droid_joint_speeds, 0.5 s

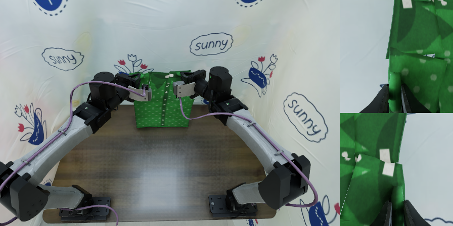R joints 22 83 74 -3 -14 -87, 420 -94 373, 79 58 -20, 22 4 97, 11. L joints -30 80 72 -3 -1 86, 405 83 377, 86 -47 -20, -21 3 -98, 11. Camera -97 -17 880, 55 -3 -83, -2 -100 3

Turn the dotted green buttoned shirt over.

[0.22, -0.44, -0.56, 0.08, 0.24, 0.06, 1.00, -0.28, -0.40, -0.53, 0.07, -0.30, -0.08, 1.00]
